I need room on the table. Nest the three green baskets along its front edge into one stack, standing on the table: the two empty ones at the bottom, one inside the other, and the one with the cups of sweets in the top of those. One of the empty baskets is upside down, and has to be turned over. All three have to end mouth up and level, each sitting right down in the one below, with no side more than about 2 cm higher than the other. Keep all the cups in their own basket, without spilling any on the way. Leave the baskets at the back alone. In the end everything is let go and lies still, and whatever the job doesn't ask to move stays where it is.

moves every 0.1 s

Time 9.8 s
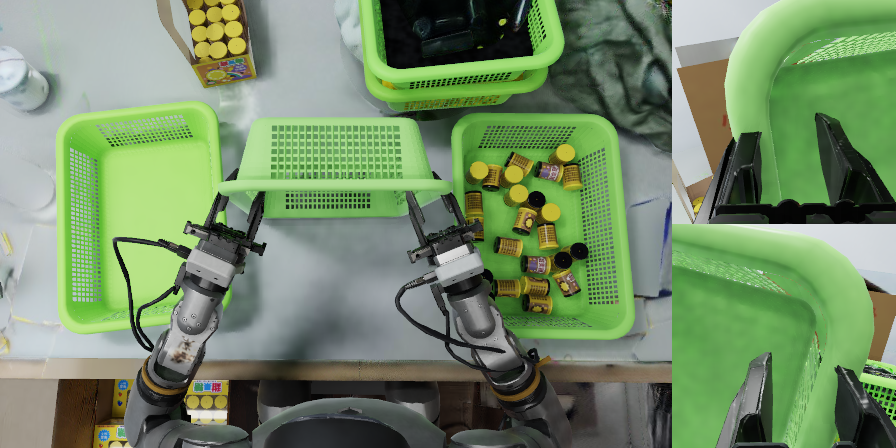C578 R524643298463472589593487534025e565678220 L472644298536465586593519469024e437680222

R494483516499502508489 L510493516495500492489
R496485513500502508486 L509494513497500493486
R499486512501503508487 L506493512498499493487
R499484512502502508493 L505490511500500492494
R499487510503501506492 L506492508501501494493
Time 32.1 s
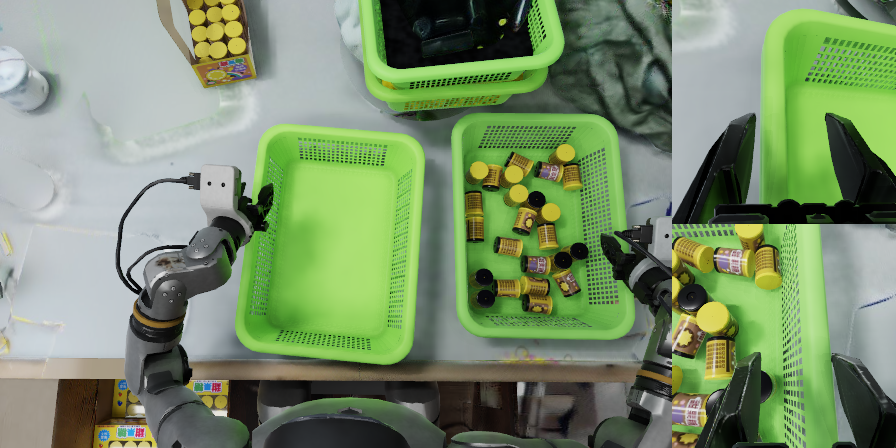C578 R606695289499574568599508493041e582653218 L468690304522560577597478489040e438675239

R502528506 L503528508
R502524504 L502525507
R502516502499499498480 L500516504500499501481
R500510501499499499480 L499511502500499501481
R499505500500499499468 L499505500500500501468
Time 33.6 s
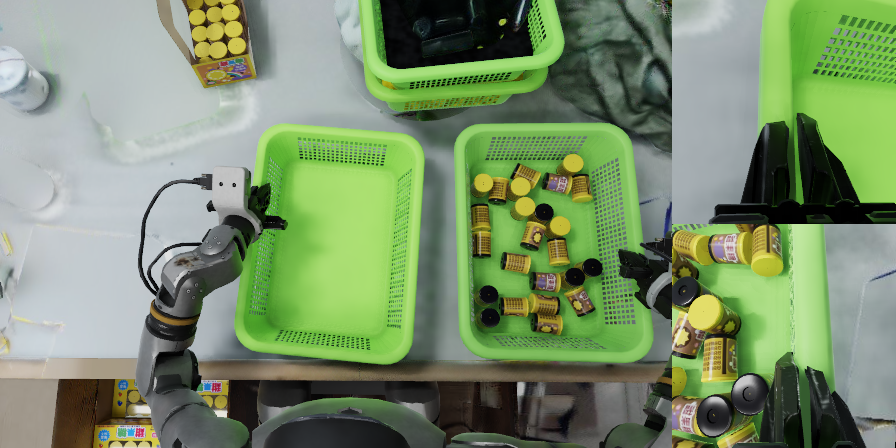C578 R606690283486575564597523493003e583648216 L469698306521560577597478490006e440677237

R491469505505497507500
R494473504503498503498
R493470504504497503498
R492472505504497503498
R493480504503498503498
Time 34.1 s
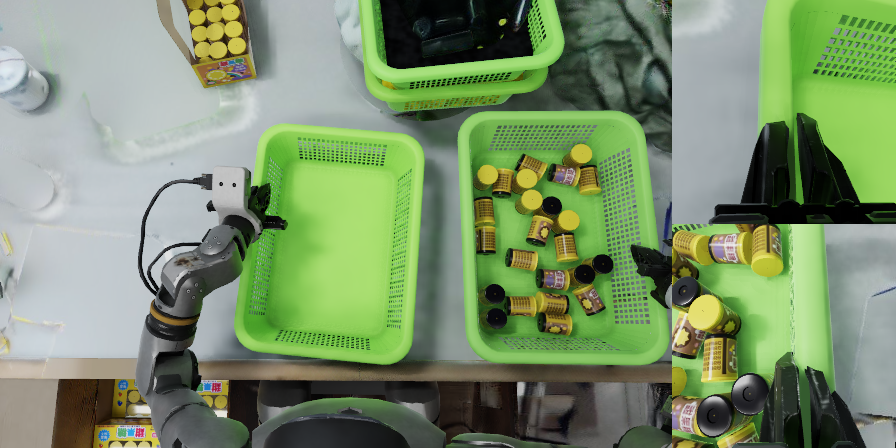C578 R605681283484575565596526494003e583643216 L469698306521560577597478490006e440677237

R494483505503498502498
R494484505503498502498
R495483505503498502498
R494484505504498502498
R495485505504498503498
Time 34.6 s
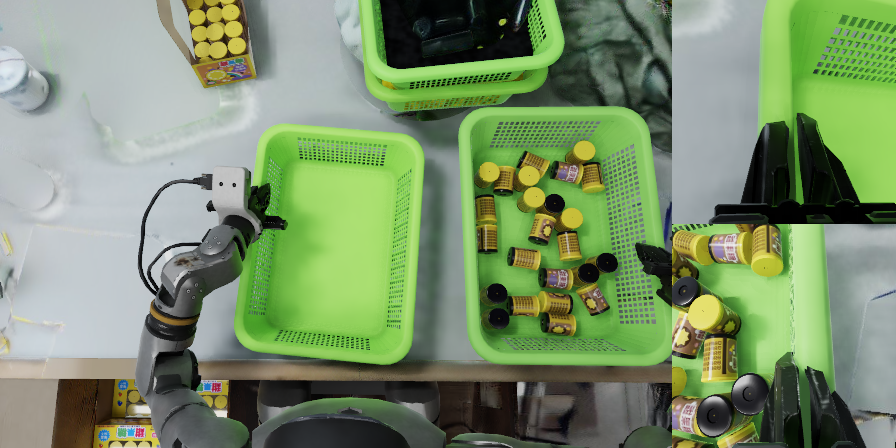C578 R605677283484575564596526494003e583640217 L469698306521560577597479490006e440677237

R495485505504498502498
R495485505503498502498
R496488504503498502498
R496490504503498502498
R496493504503499502498
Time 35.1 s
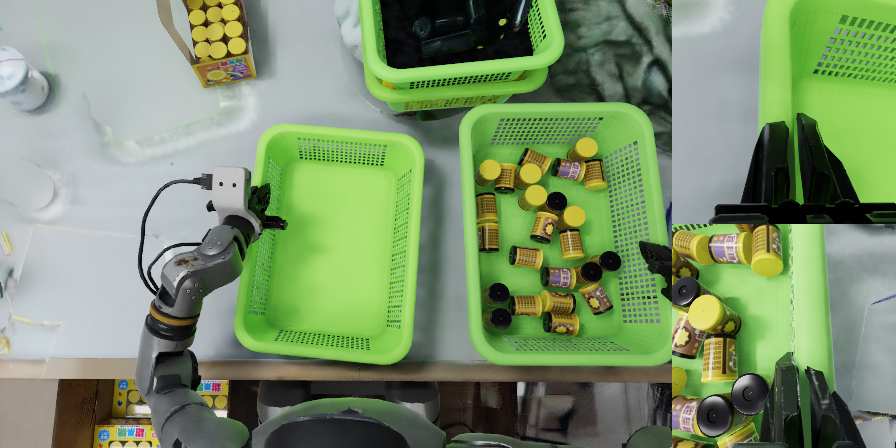C578 R604674283483574565596526495003e583639217 L469698306521560577597479490006e440677237

R496493504503499501498e500504502
R496493505503499502498
R496493505503498501498
R498494503
hold
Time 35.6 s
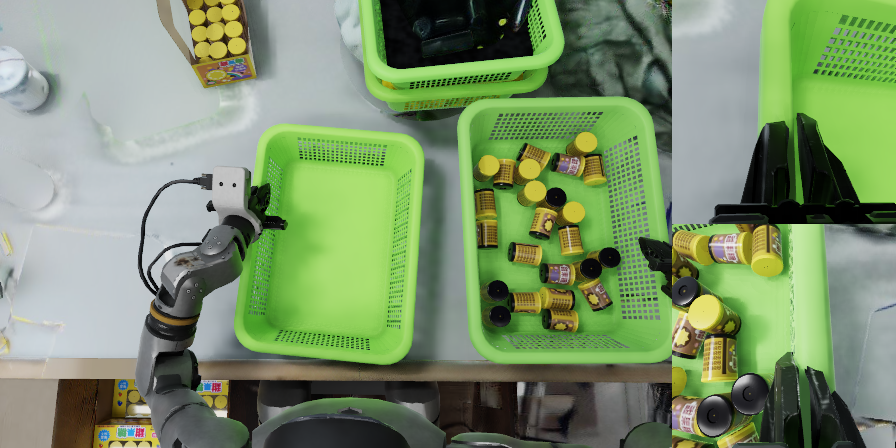C578 R603673284482573566596527497003e583640217 L469698306521560577597479490006e440677237

hold
hold
hold
hold
hold
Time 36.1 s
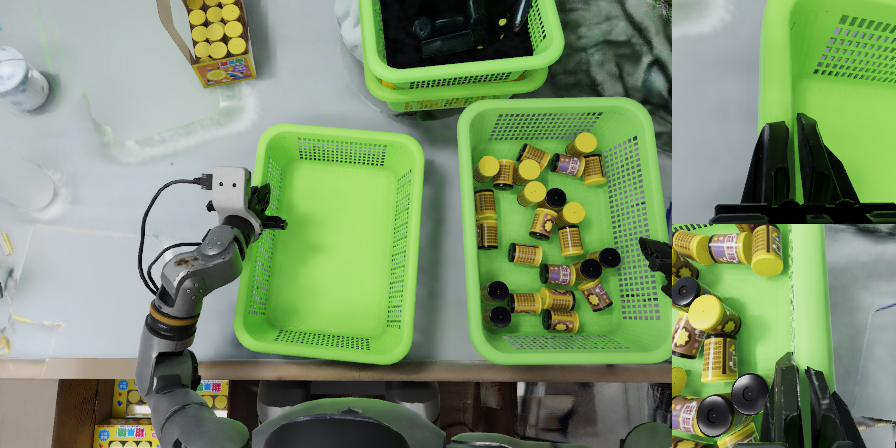C578 R603673284482573566596527497003e583640217 L469698306521560577597479490006e439677237

hold
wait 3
Le489490499
Le479479501
Le475470502
L503501500
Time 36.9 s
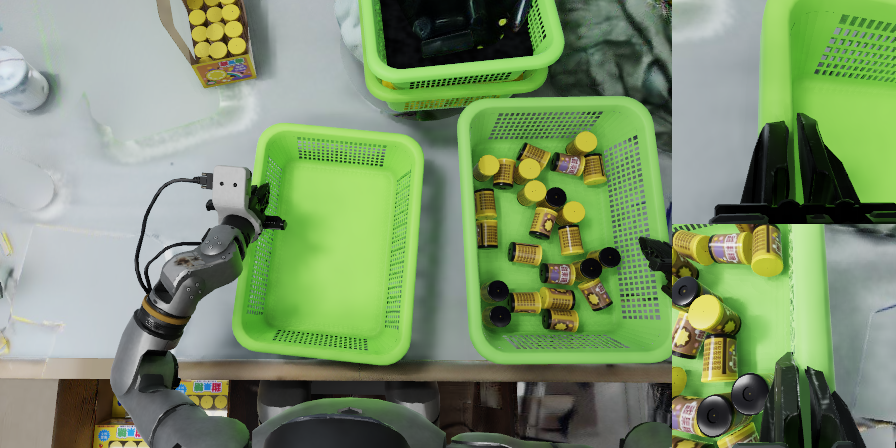C578 R603673284481573566596527497003e583640217 L469698306521560577597481489006e434671238

L501502499
L498501499
L494500500
L494500501
L496500501
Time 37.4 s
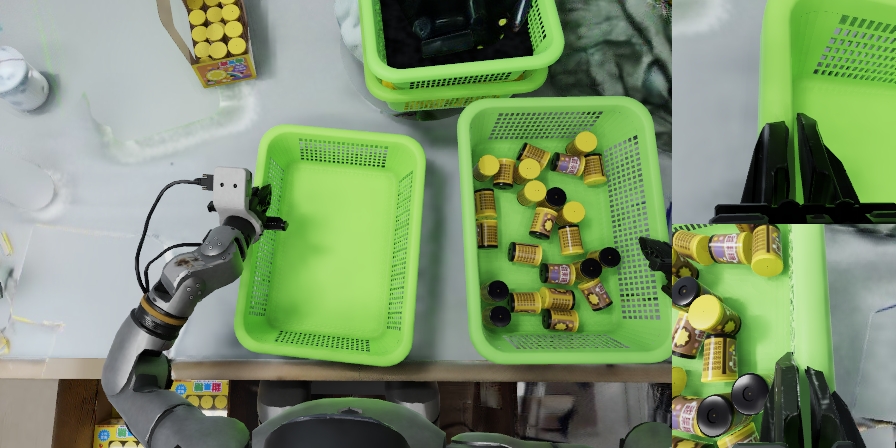C578 R603673284481573566596528497003e583640217 L470698306522560577597478489006e433670238

L497500501
L498500500
hold
hold
L512500500
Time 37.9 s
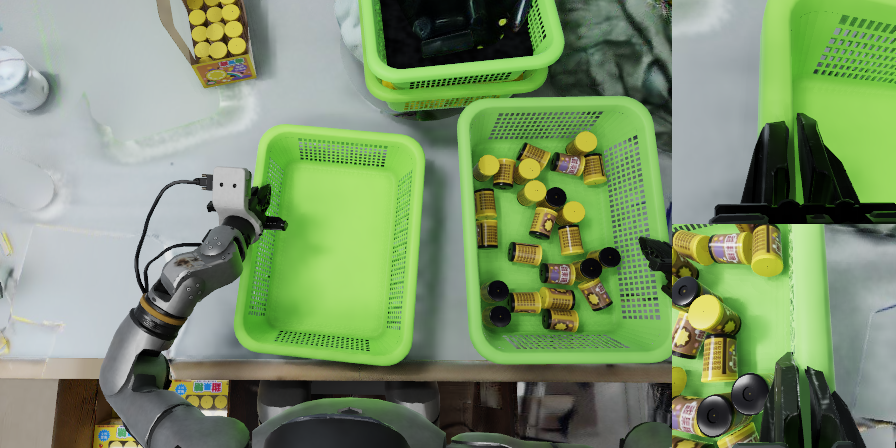C578 R603673284481573566596528497003e583640217 L470698306521560577597479490006e434670239

L525500499500498501495
L536500498
L541500497501499500495
L540500497501499500495
L540500497501498501495
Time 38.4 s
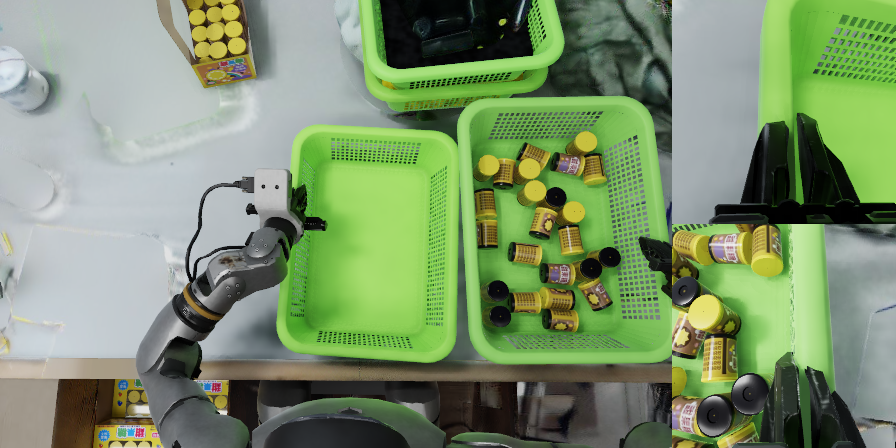C578 R603673284481573566596528497003e583640217 L485698305519560577597478493006e443675244

L540500497
L538500498500498501495
L538500499
L540500499501498501495
L539500498
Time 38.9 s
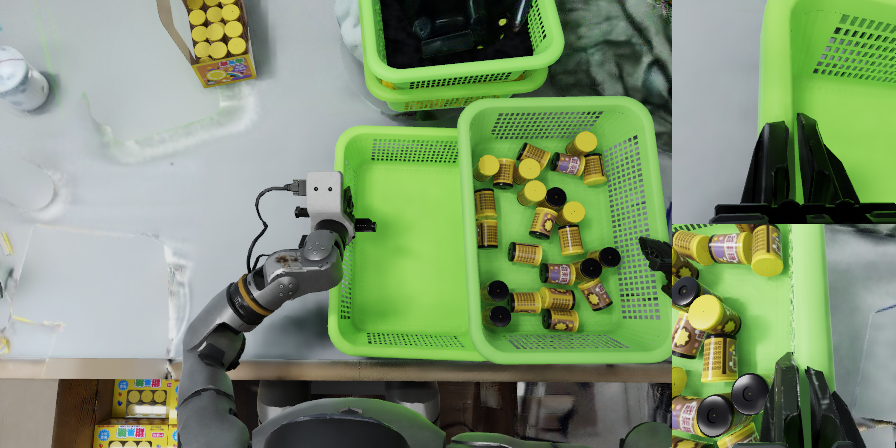C578 R603673284481573566596528497003e583640217 L503698304517561578598478496006e457678249

L540500498501498501495
L541500498
L540500499501498502495
L532500499
L525500499502499502495
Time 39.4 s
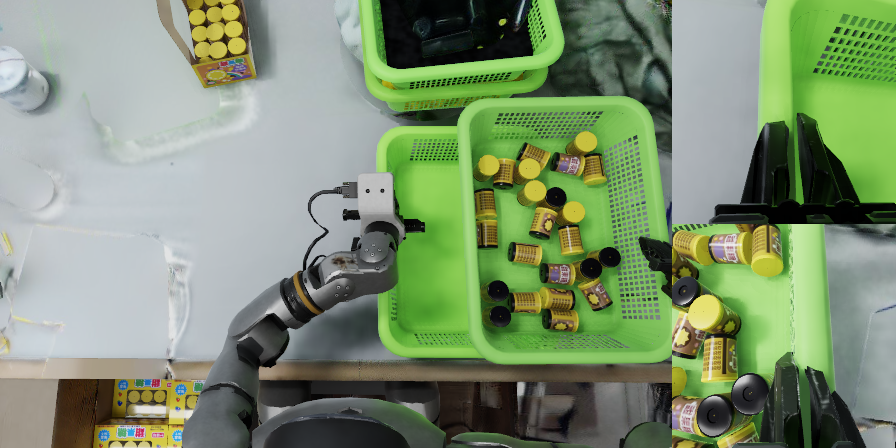C578 R603673284481573566596528497003e583640217 L519698303514561578598479499006e472677251

L518500498
L515500498
L510499498
L508499498
L506499498501502500515
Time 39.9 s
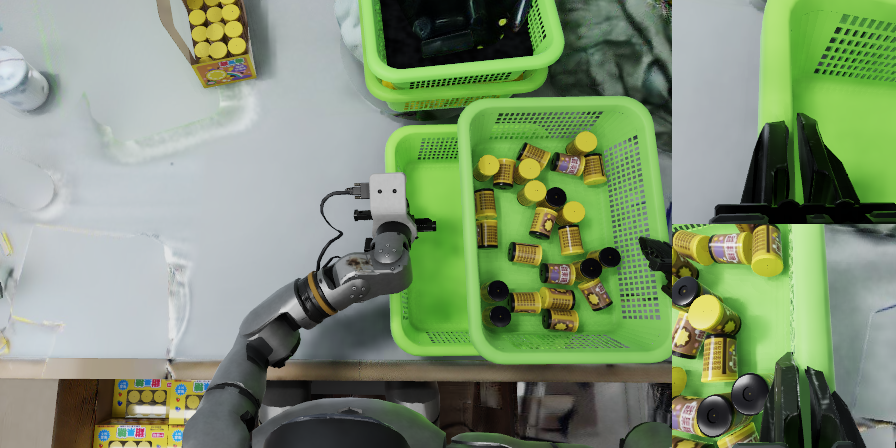C578 R603673284481573566596528497003e583640217 L522698304512561579598480501007e475676251

L506500497501501500515
L506498497501502500532
L506496497501502500523
L498483501502505502512
L490470505504507504500
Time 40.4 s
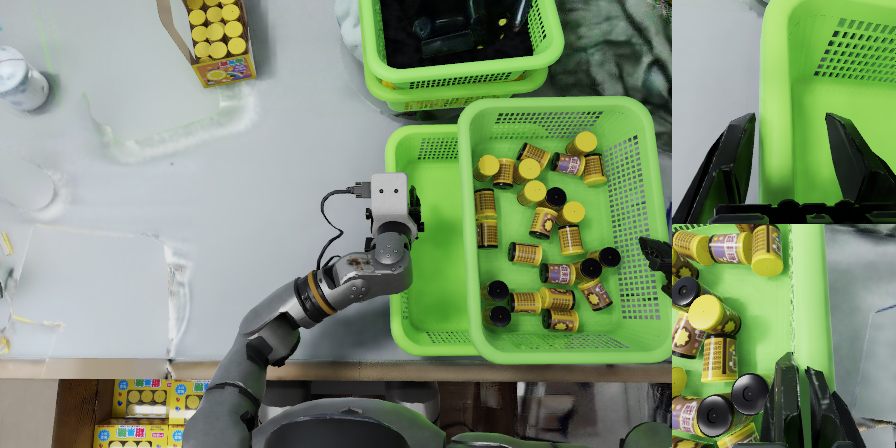C578 R603673284481573566596528497003e583640217 L520696304511559580599483499040e475675252

L492472504503507503500
R493500502 L490476506503509504500
R486500505499500501498 L485476512504511507500
R482499506 L483475514505511507500
R474499505499498502498 L485476514505513507500
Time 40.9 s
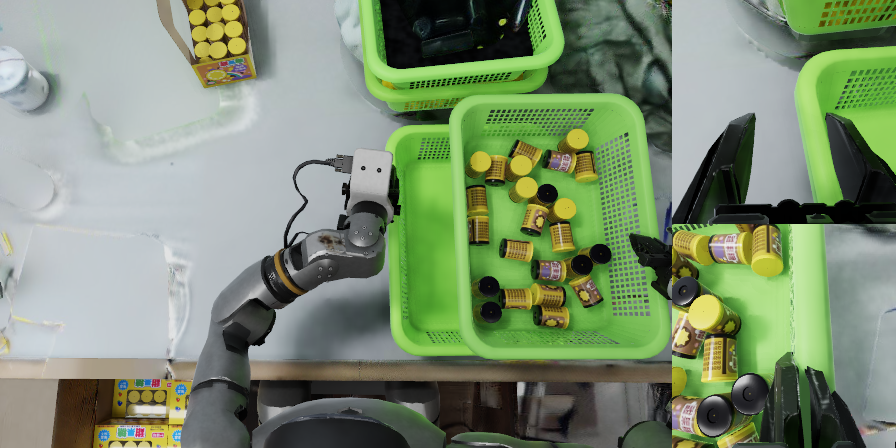C578 R600673285481573566596528496003e583641217 L513686310514555582599494488040e467669257

R468499504 L483477516505513508500
R468498503499497501498 L482480516505511507500
R468500500500497501498 L483482516505512507500
R469502497 L480482519507512509500
R475502497 L484486516505509507500
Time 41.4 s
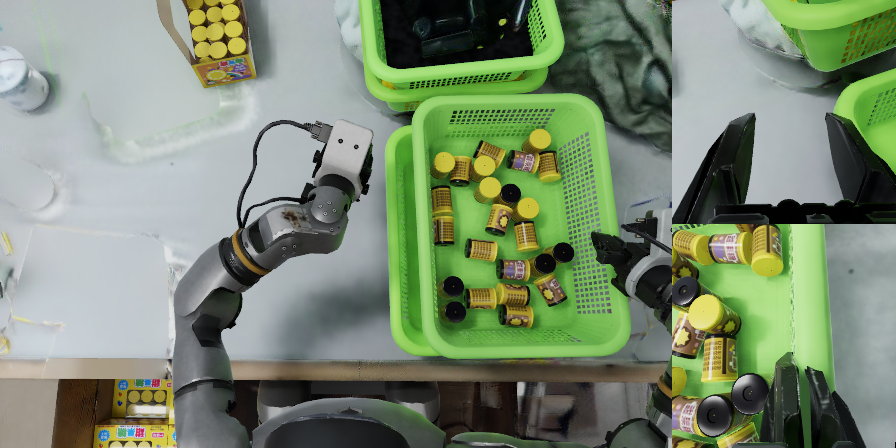C578 R588674286479574564596529497003e583646216 L503677318522550584595508470040e458660261

R482511496501499499498 L484487516506509508500
R490522496502502498498 L480485520507510509500
R492520496e497515488 L481485518507507507500
R495517498e498507488 L481487518507508507500
R497516502502500499498 L478485521508510509500
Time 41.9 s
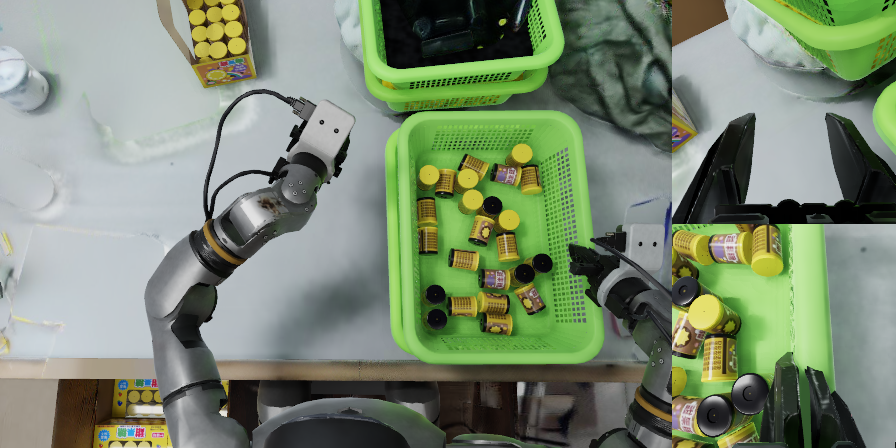C578 R583682283481574565596529496003e582654213 L494672326529546584587524457040e451653261

R496514503 L479484519508506507500
R498515500 L481484519508507507500
R500514500 L478484522509509508500
R498511501 L478483520509506507500
R499509500 L478484520510506508500
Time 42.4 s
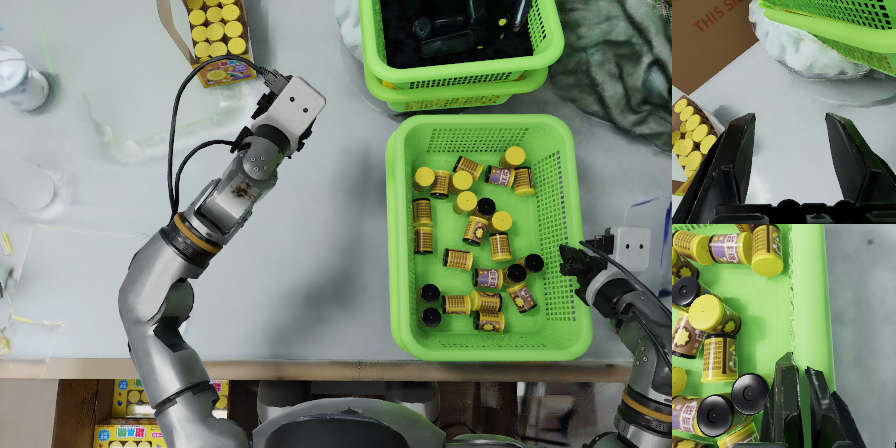C578 R582687284481573565596529496003e581656211 L485667334534540585577540451040e446647260

R499508500 L475482522511507509500
R499507500 L477482519510505507500
R499504500 L475483519511505508500
R499503499 L472482520512506508500
R499502499 L475483518511505507500
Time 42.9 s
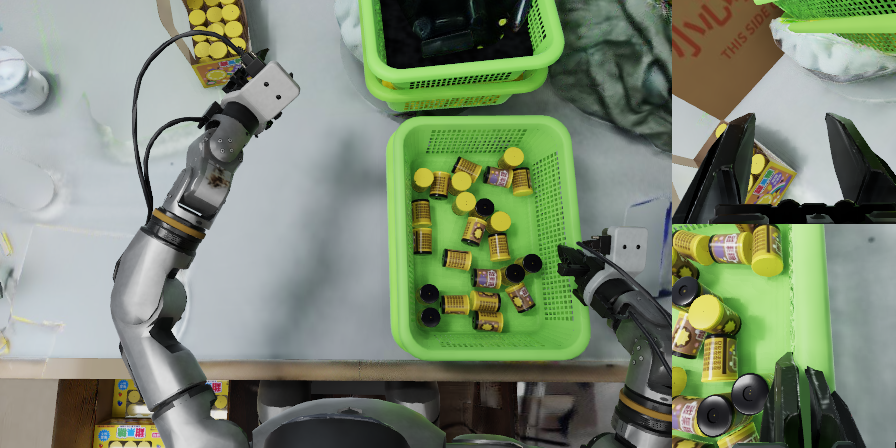C578 R582688284481573566596529496003e580657211 L475663343538533587567555450040e445646260

R499503499500500499519 L476488506510499503500
R499503499500500499519 L480491494510495499500
R501504498499501499523 L490496484507493493500
R502505496498501499512 L502497478504492489500
R501503497498501500517 L511500472501490485500
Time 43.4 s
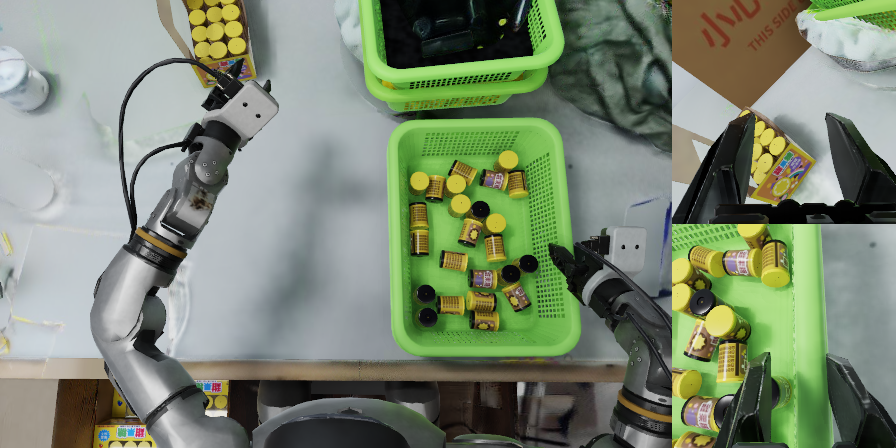C578 R582688284481572567596529497032e580657211 L469665338531524592572557461040e438649255

R501501498499501500512 L513502469499489484500
R501495498499500500506 L516504467498489483500
R502488498 L516503467498489482500
R501490498 L510499477499492487500
R501490498 L511499478498493487500
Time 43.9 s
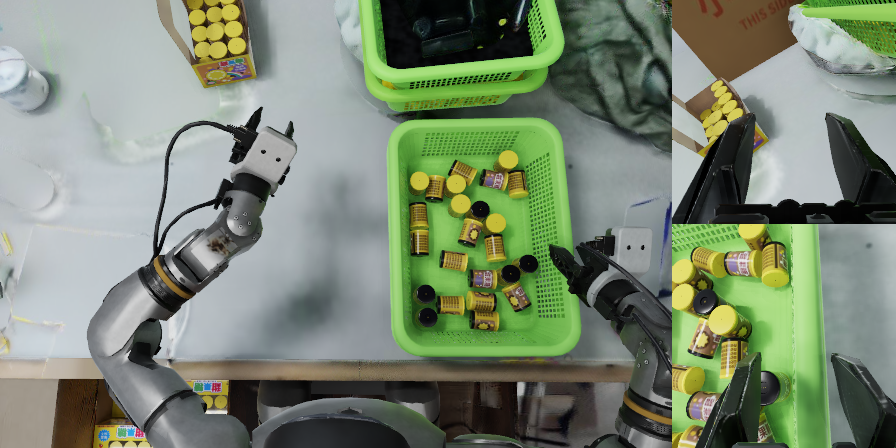C578 R582686284481573566596528497041e581656211 L476670324523523595587540470040e435655251

R501489497 L512502475498492486500
R502490498 L512504477498493487500
R502488497 L512503476498494487500
R502486497 L513504474497494485500
R502486497 L514506474496495485500
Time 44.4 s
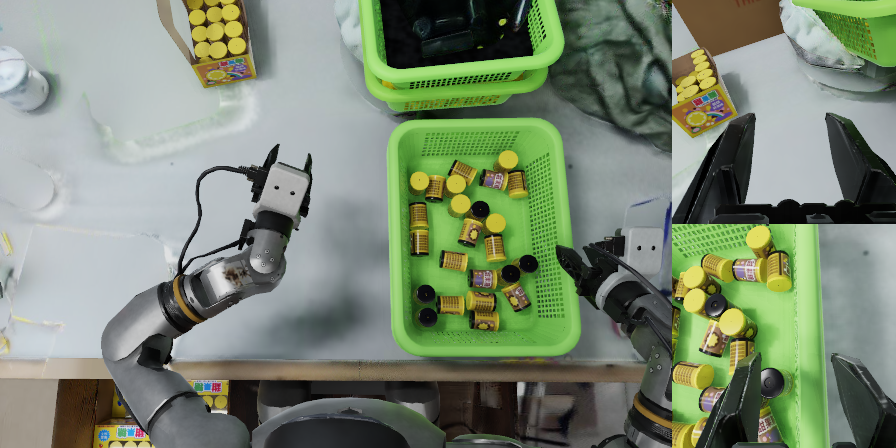C578 R583680282481573566596528497041e582653211 L483675311518525595595520477040e436662248

R503484496 L515505476494501487500
R504481495e503482495 L515506477491506489500
R503486496e503483494 L509504484493506492500
R503485500501501501513 L501495491494507493500
R505481503502501501513 L494488496493508494500
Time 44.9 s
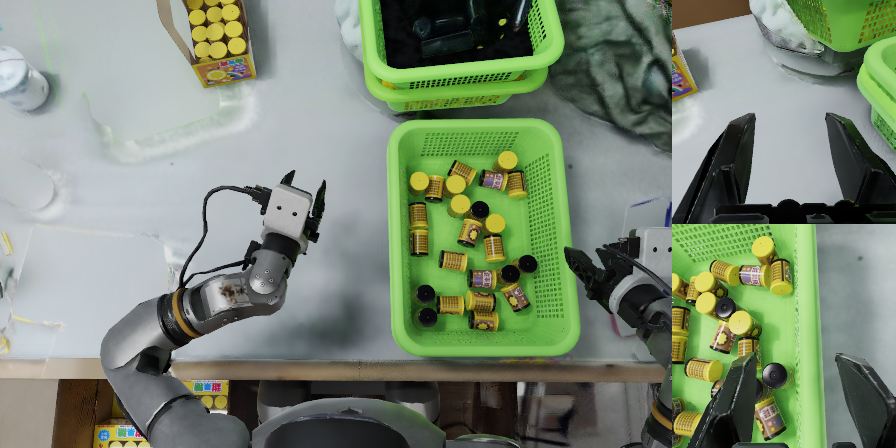C578 R584674281481573566596528497049e583647210 L486677303528533590595506469040e434664245

R507483502501501500520 L491485495494506495500
R505488501500501501514 L493485494496504496500
R504492500500501501507e501488498 L494487494498503498500
R504494500e500488497 L495488495
R502494501 L496489496e497497496
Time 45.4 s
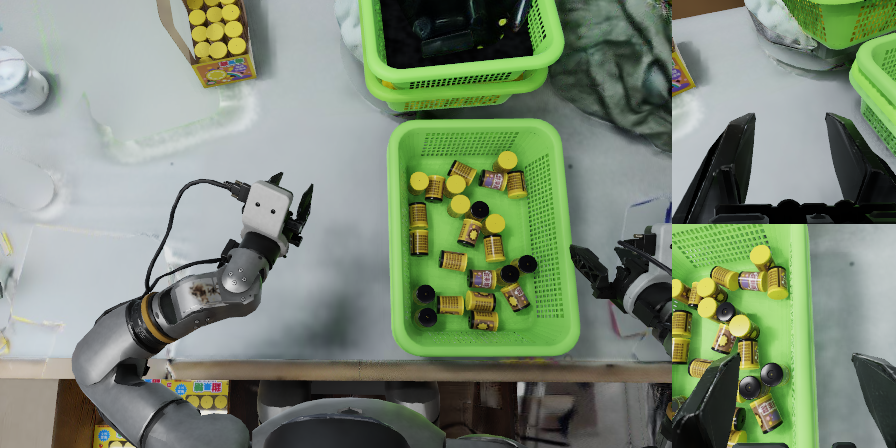C578 R586670281481574565596528496065e583642210 L483672301534537587593502463040e430658243

R502493503 L496491497499501498500
R502494502 L494492498
R503495501 L494492498
R503495501 L495493498
R503496501 L496495499499500499500
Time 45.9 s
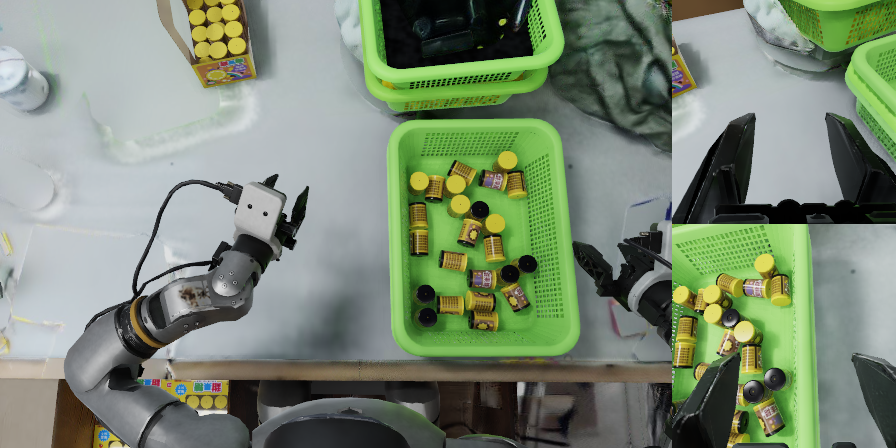C578 R586668282481573566596528497065e583641210 L482670299535537586593501462040e428656241

R503498500 L497496500
R503499500 L497497501
R502499500 L497497502
R502499500 L497497502
R502499500 L498497502
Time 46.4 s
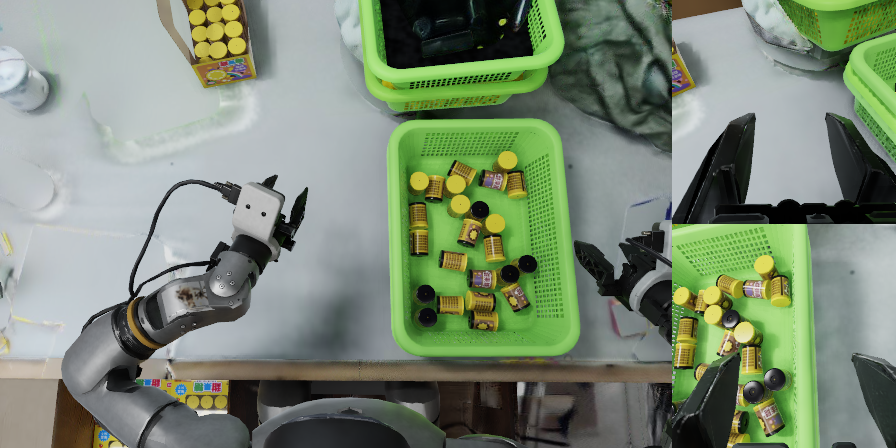C578 R586668282481573566596529497065e583641211 L482669299535538586592501461040e428656241

L498498502
L498499501
hold
hold
hold
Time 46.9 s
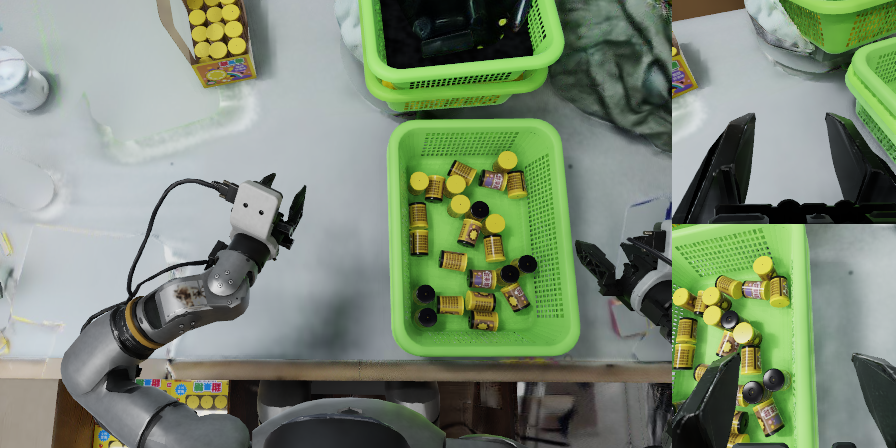C578 R586667282481573566596528496065e583641211 L481669300535537586593500462040e428656241

hold
hold
hold
hold
hold
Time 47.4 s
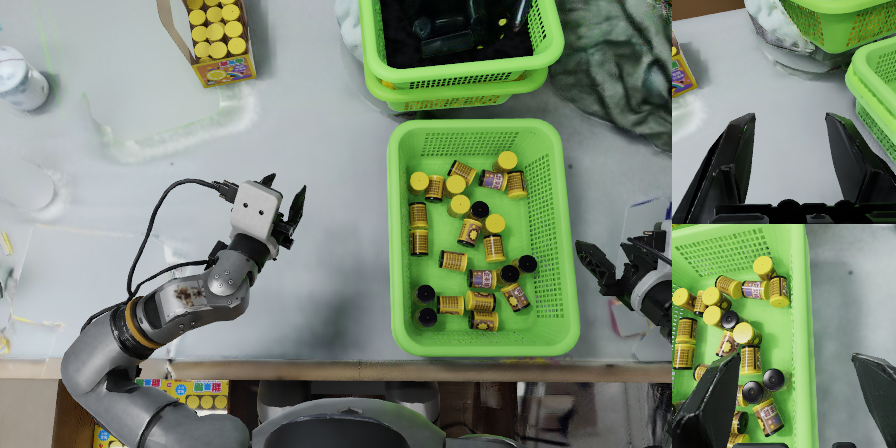C578 R586667282481573566596528496065e583641211 L481669300535537586593500462040e428656241

hold
hold
hold
hold
hold
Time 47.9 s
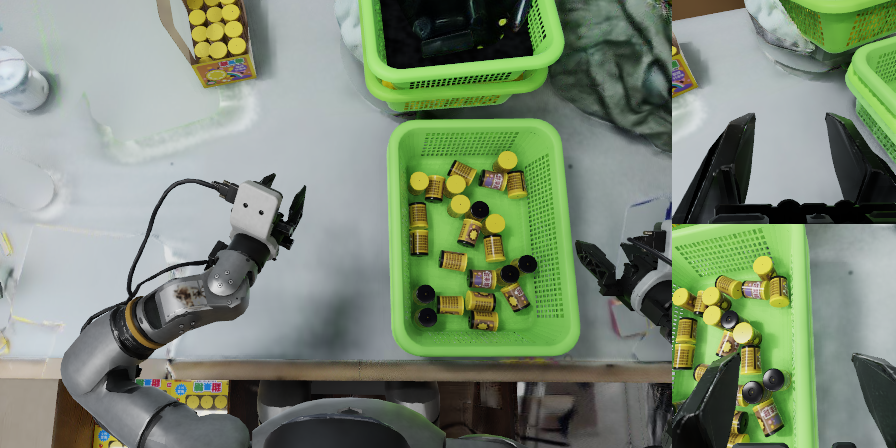C578 R586667282481573566596528496065e583641211 L481669300535537586593500462040e428656241

done
